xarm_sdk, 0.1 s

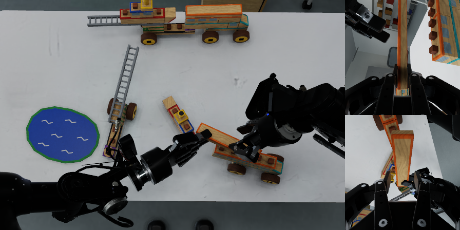R 318 -130 226, 1 42 -91, -85 48 22, 46. L 332 -60 180, 50 -86 -12, -26 -2 -97, 16. Camera 166 21 1005, 26 0 -97, -1 -100 0
right.set_servo_cartesian([318.0, -130.2, 225.7, 166.6, 21.1, -124.6])
right.set_gripper_position(441)
left.set_servo_cartesian([332.4, -60.4, 180.0, -97.0, -13.3, -147.9])
left.set_gripper_position(158)

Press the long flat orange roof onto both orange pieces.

right.set_gripper_position(449)
left.set_servo_cartesian([333.7, -59.3, 180.7, -97.0, -13.2, -147.8])
left.set_gripper_position(0)
